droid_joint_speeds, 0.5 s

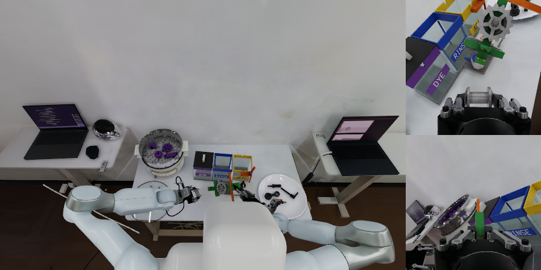R joints 22 17 -103 119 109 34 -10, 452 -130 261, 76 63 -17, 40 -66 -64, 14. L joints -39 -36 106 -117 -67 18 -9, 450 82 168, 43 -47 -77, -88 -39 -26, 50. Camera -68 36 1339, 64 1 -77, 1 -100 -1

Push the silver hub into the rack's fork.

[0.00, 0.00, 0.00, 0.00, 0.00, 0.00, 0.00, 1.00, 0.03, -0.11, -0.03, 0.10, 0.57, -0.37, 0.17, 0.91]
